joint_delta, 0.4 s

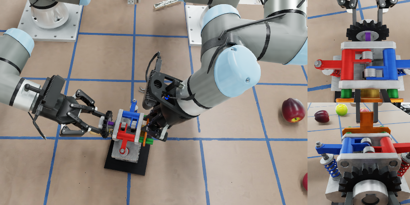R joints 81 -69 117 -139 -28 -89, 570 -89 159, 16 87 -46, 98 -18 0, 42. L joints -97 -112 -86 -73 63 94, 595 45 213, -8 -46 -88, -98 18 -1, 25. Camera 866 18 799, -50 6 -87, 2 100 6

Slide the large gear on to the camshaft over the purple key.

R505503498490499509488 L500500500500500500487
